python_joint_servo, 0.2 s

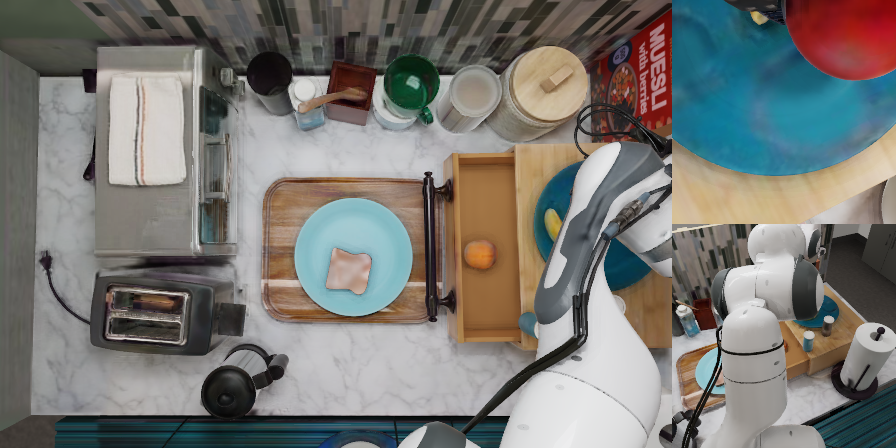R joints -20 32 -21 -83 11 112 -16, 568 -411 205, -1 0 -100, 43 90 0, 78. Camera 482 39 1088, 5 1 -100, 0 -100 -1
arm.servo_j([-0.348, 0.560, -0.362, -1.451, 0.187, 1.963, -0.286])
arm.gripper.move(0.078)

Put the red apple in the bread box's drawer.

arm.servo_j([-0.290, 0.513, -0.382, -1.528, 0.186, 1.990, -0.112])
arm.gripper.move(0.038)
